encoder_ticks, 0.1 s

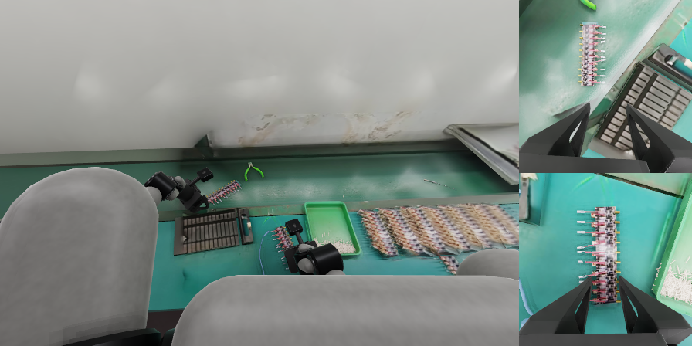R joints 38 13 -22 -130 -19 66 -8, 351 -63 21, 41 16 -90, 34 -94 -1, 42. L joints -8 41 -16 -92 -4 35 -50, 532 266 72, 29 -35 -89, -77 -64 1, 59. Torso joints 705. Base. Camera 63 59 709, 70 -1 -72, 0 -100 1
2476,2201,1796,566,1836,2795,1962,42,1959,2515,1870,997,1998,2451,1477,59,705,0,0,2048

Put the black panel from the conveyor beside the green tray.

2477,2201,1796,567,1835,2793,1963,56,1959,2515,1870,997,1998,2451,1477,60,705,0,0,2048
